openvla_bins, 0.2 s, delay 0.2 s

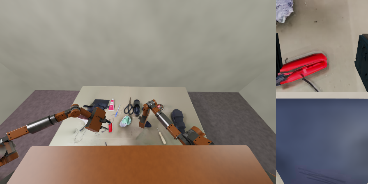R 60 297 904, 1 65 76, 40 -70 60, 82. L -250 273 767, 51 61 61, -11 75 -65, 49. Base. Camera 893, -1 -65 -76

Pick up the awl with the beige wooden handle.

129 111 108 130 129 131 237 128 128 128 128 128 128 139 128 128 128
